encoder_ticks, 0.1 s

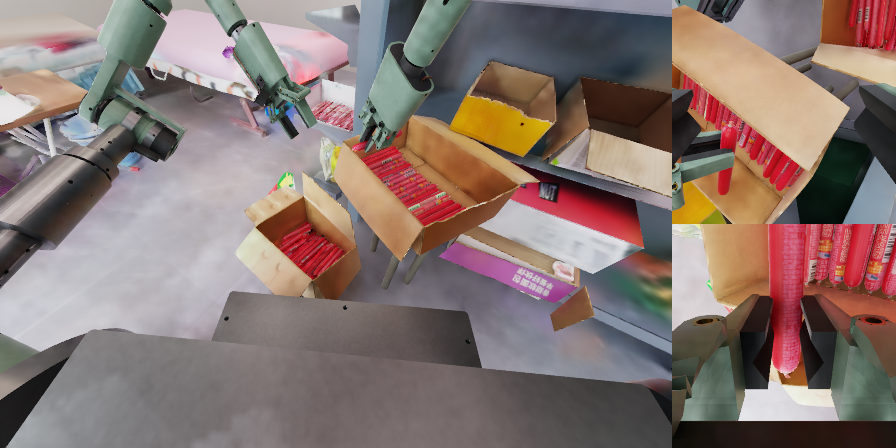R joints 51 86 -45 -76 143 45 119, 595 -27 574, 36 24 -90, -73 -52 -44, 14. L joints -1 74 -56 -60 -102 108 148, 584 121 597, -29 -55 -78, 48 62 -62, 75. Torso joints 0. Base. Head 5 52. Camera 108 5 876, 61 6 -79, 9 -100 0
2624,3032,1541,1179,3670,2561,3398,14,2038,2887,1412,1371,891,3281,3730,75,0,0,0,2048,2105,2639

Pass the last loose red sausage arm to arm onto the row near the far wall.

2599,3040,1514,1194,3669,2570,3414,0,2038,2887,1412,1371,891,3281,3730,75,0,0,0,2048,2103,2637
